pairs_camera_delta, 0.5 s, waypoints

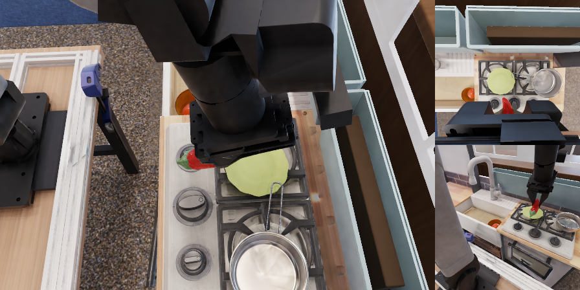R 2 11 431, 29 43 86, 7 88 -46, 19. Camera 506, 0 -45 -89

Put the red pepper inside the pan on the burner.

position x=+70 y=+98 z=-44 rotation rx=+2.3 ry=+15.1 rz=-7.4 grip=-7
